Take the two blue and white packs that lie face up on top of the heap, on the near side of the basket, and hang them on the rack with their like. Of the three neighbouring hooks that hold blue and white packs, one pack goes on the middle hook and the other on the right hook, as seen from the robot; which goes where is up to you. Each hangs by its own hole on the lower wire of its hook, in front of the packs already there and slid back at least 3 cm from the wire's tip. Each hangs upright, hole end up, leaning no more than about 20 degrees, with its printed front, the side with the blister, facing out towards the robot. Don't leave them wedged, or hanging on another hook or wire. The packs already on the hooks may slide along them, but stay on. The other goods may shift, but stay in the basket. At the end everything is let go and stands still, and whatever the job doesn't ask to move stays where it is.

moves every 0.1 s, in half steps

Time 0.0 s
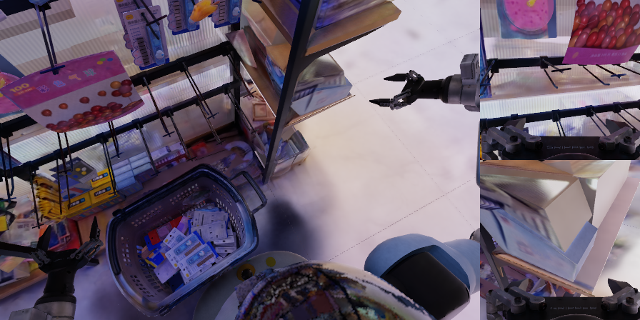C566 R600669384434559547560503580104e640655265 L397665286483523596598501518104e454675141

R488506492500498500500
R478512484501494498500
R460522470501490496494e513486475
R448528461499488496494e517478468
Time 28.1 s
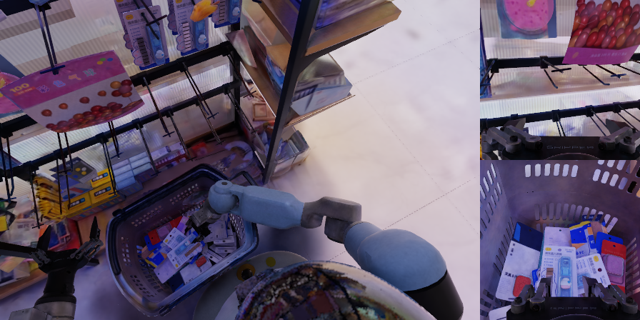C566 R448771287452582469436492577040e569694288 L397665286483523596598501518104e454675141

R489512496499498496500e479492518
R492512497499498496500e481490519
R492512499499498496500
R491512497497500495500
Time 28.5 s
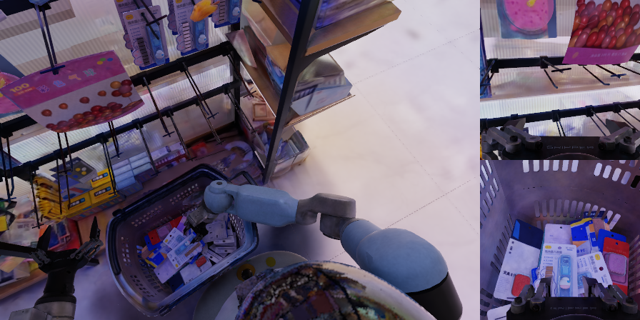C566 R447773287455583468435494576040e566693290 L397665286483523596598501518104e454675141

R491508495
R494502498
Re497494509
R497496497e497496509
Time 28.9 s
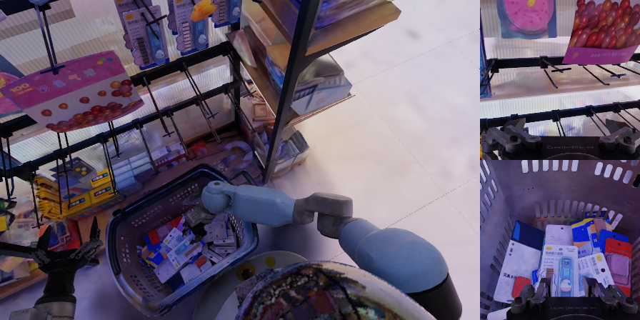C566 R446774287456583467435496576040e564692291 L397665286483523596598501518104e454675141

hold
hold
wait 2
R490516492504502495500
R479536487508504490500
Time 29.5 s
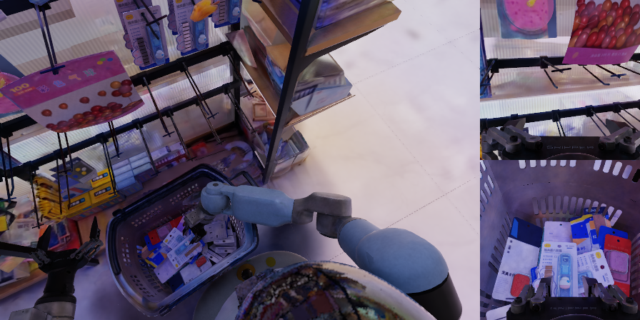C566 R445776287457585469436496577040e562692291 L397665286483523596598501518104e454675141

R468550475508504488500
R468560477510506484500
R478548484506506487500
R482544485504504493500
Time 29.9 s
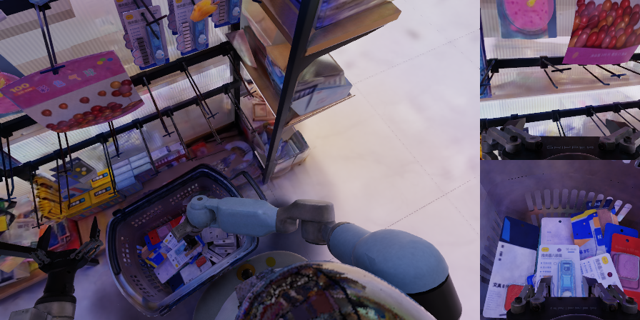C566 R439786282463590476439496579040e551693287 L397665286483523596598501518104e454675141

R484552492504504493500e456496492
R484548484502500494500e458494494
R488540492
R491534497
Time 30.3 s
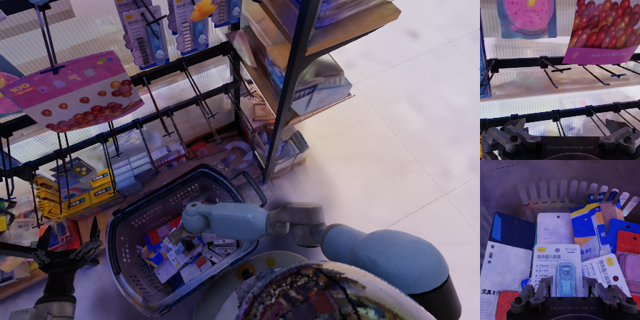C566 R435794280465591477440497580040e545693286 L397665286483523596598501518104e454675141

R492530493
R497516501503500499469
R502508507504498499469
R499502502500500500478
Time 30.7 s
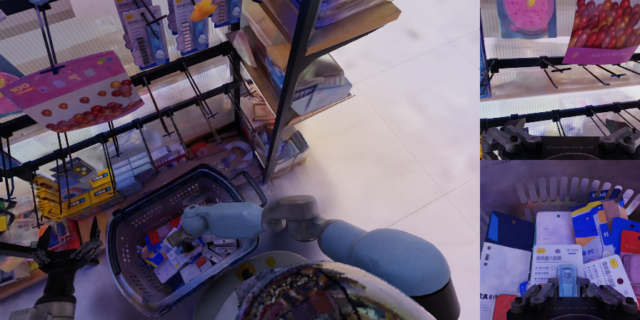C566 R435797279465591477440497580023e542690289 L397665286483523596598501518104e454675141

R499500502500500500487
R499500502500500500487
R499500502500500500487
R501488503
R504476506
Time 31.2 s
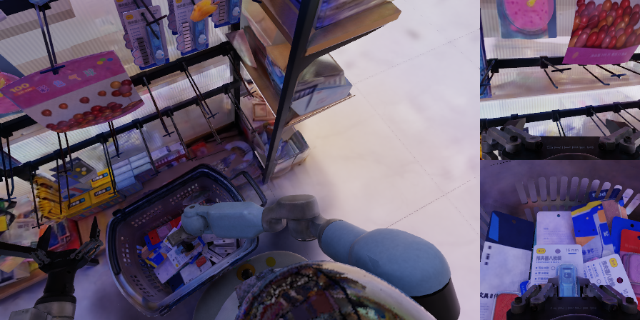C566 R435796280466591477440497580023e543690290 L397665286483523596598501518104e454675141

R506452508
R507434511
R504414512
R506406513
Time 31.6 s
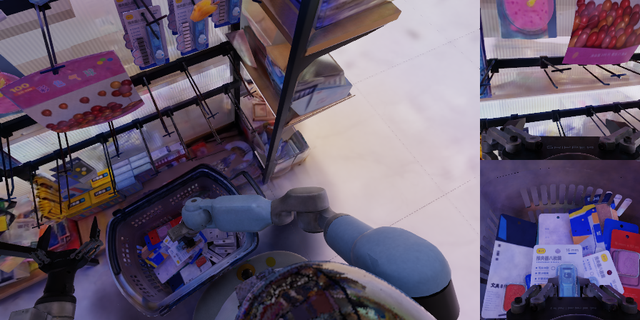C566 R438784283467592478440498580023e549688295 L397665286483523596598501518104e454675141

R503412509
R504424508
R499456502
R497482501
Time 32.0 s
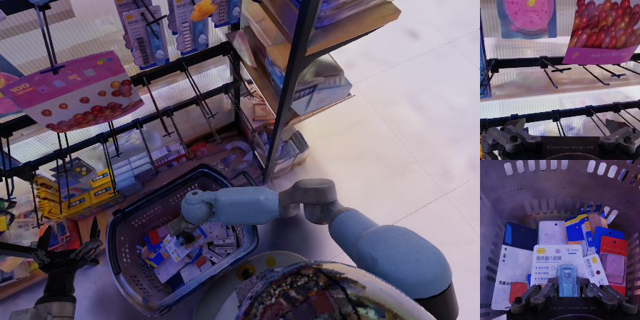C566 R439772284466591478440497580023e554686300 L397665286483523596598501518104e454675141

hold
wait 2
R512478502502502507490
R525458506503506516490
R542430512506510525490
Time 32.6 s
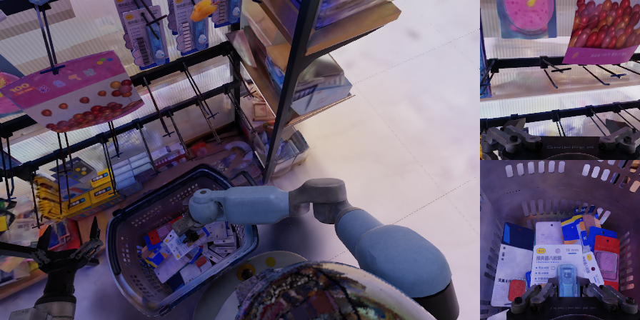C566 R443767287458589481443491582023e564686300 L397665286483523596598501518104e454675141

R551408511506512534490
R556396510506512538490
R556394510506512538490
R552392513505514535490e632490434
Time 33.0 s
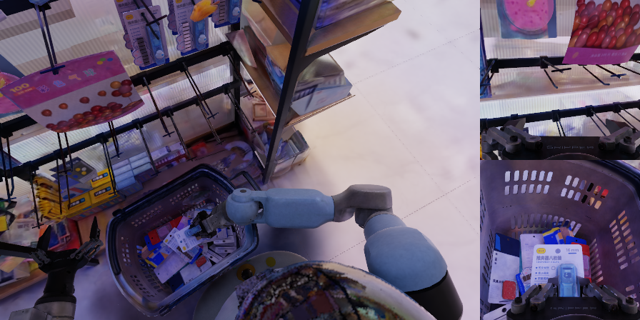C566 R455748291437577491455474586023e592685294 L397665286483523596598501518104e454675141

R552392520505516535490e623484427
R552394528502518537490
R554398533501518534490
R552400541502520532490
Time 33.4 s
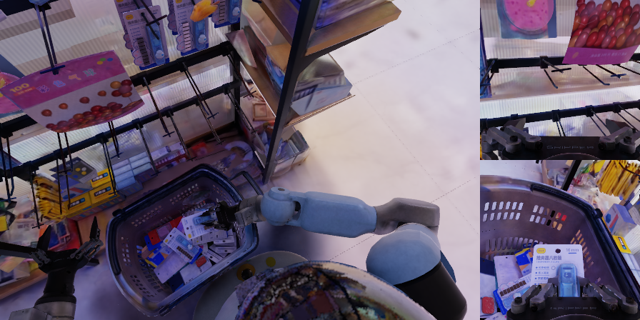C566 R465727298419559502475463589023e614678282 L397665286483523596598501518104e454675141

R551400544500520532490
R547404548497522533490
R545406553497522533490e562458447
R545410553496522530490e551462448
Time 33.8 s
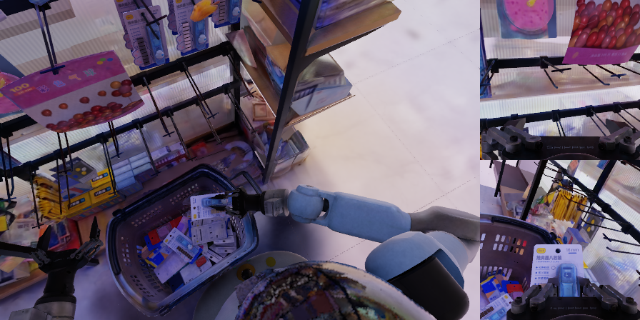C566 R475708309409538514498461592023e629669273 L397665286483523596598501518104e454675141

R546410558496524530490
R546410558496524530490
R545412555497524528490
R544410557496524530490
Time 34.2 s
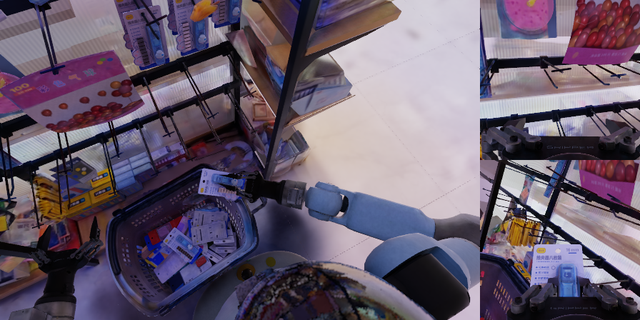C566 R483689321406518530523466591023e636661266 L397665286483523596598501518104e454675141

R543408554496522530490
R545408555497524528490
R545406555499524529490e505504449
R544404553499524529490e498518444
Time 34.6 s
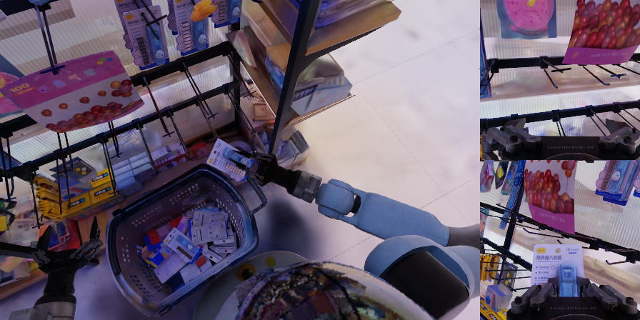C566 R492670332411499545544475586023e639659259 L397665286483523596598501518104e454675141

R545402555498526531490
R542398550501526530490
R541398548501528528490
R539394547501528528490
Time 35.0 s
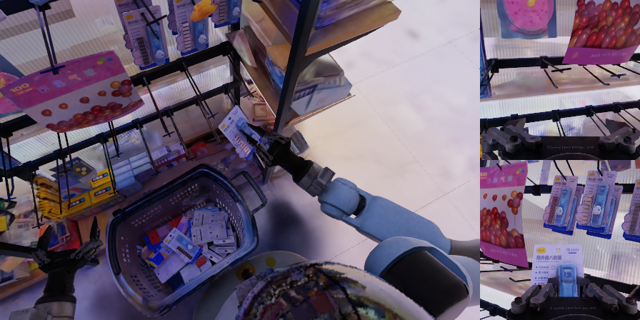C566 R501651343423483562564487576023e635665251 L397665286483523596598501518104e454675141

R538392544501528528490
R538390544504528527490e447566482
R537388542506528525490e435574493
R539386541506532525490
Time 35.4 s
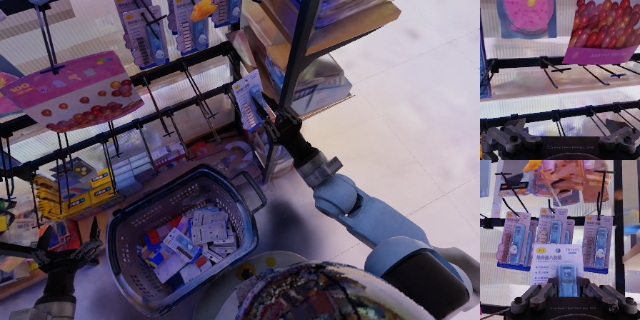C566 R509631353443470576580498560023e625678250 L397665286483523596598501518104e454675141

R536386537506532525490
R533386534506528525490
R532386536506528525490
R514404545506522521490e383558579
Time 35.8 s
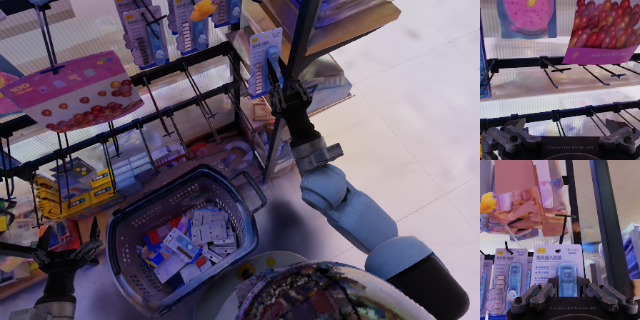C566 R515610361465460585590510542023e607690260 L397665286483523596598501518104e454675141

R494420551506516515490e385540586
R490458541502510507490
R490480522
R493494515
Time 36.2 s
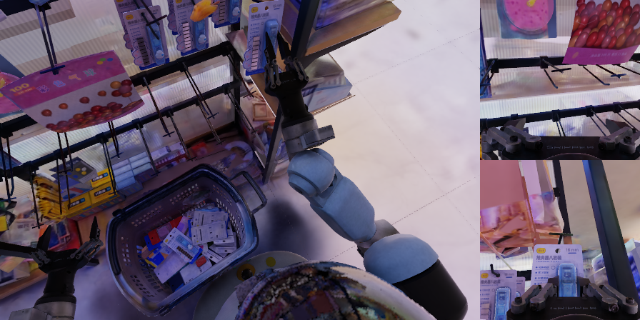C566 R514601367472457586592514537023e593695271 L397665286483523596598501518104e454675141

R493496515
R493498515
R491498514
R492498510
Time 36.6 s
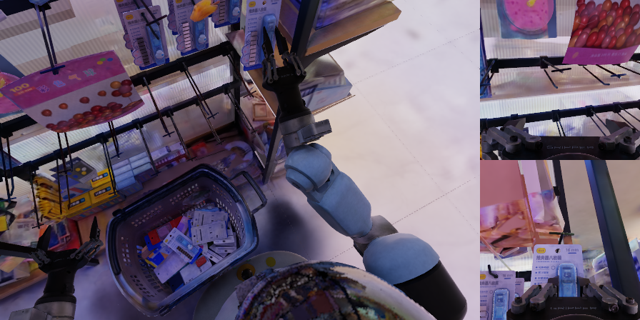C566 R512600370473457586592514537023e591695273 L397665286483523596598501518104e454675141

R496500505
hold
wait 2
R496506505
R495510509
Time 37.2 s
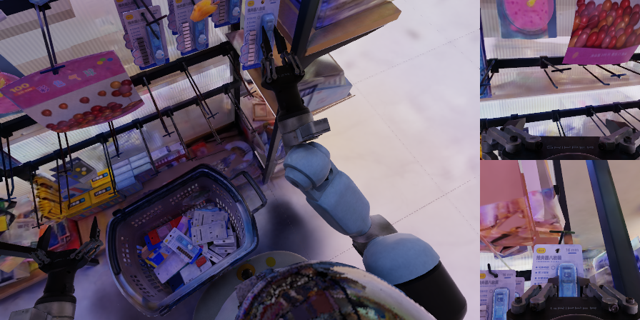C566 R512601371472457586592514537023e590695274 L397665286483523596598501518104e454675141

R496506507
R496504507
R495504509
R494504511
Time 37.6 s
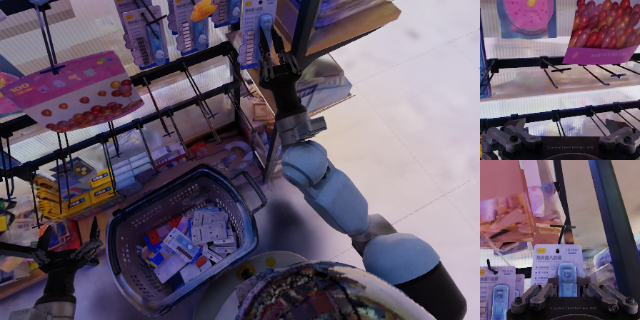C566 R511602372472457586592514537023e590695274 L397665286483523596598501518104e454675141

R494504511
R496502505
hold
hold
